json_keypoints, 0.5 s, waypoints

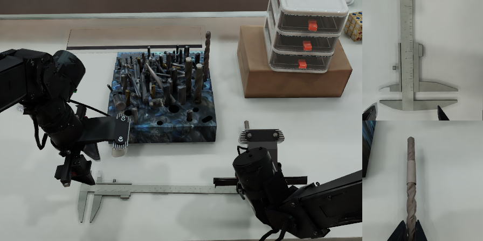R 351 -158 33, 83 -5 -56, -6 -100 0, 9. L 324 152 83, -3 -28 -96, -100 6 2, 55. Camera -124 13 718, 66 -4 -75, -5 -100 1
{"right": {"points": [251.8, -151.6, 100.0, 351.7, -142.9, 32.5, 350.0, -172.3, 32.6]}, "left": {"points": [327.8, 185.6, 198.6, 286.8, 154.3, 84.0, 361.4, 150.1, 82.8]}}

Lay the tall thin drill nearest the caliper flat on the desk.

{"right": {"points": [252.0, -150.6, 92.9, 352.0, -146.7, 26.1, 350.8, -166.6, 26.1]}, "left": {"points": [328.8, 172.3, 177.8, 288.4, 140.5, 63.3, 362.1, 136.3, 62.2]}}
